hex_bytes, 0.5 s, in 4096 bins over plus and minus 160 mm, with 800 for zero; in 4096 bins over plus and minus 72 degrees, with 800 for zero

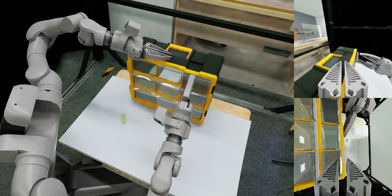R 175 601 637, 33 -30 90, -11 -95 -28, 32. L 86 570 752, 95 32 -5, -5 -1 -100, 9. Camera 897, 0 74 67, 100 0 0

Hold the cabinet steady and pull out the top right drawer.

7FD7AF80A8007FE7F8C807FD7F67F9800800800EA6
